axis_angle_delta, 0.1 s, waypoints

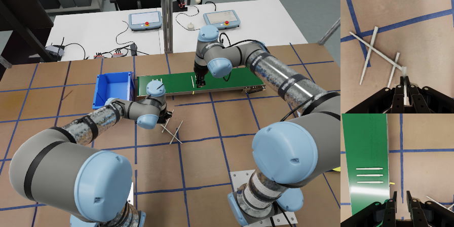R 563 -138 196, 0 0 -100, -100 -1 0, 22. L 436 83 63, -1 0 -100, 20 98 0, 7. Camera 9 54 946, 46 -3 -89, -10 -100 -2

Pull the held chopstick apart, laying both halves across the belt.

right position: 0.1 0.0 -0.1; rotation: -0.12 0.09 0.99 0.3; gripper: 2.2
left position: 3.4 -3.4 3.2; rotation: 0.00 0.00 -1.00 21.6; gripper: 0.0
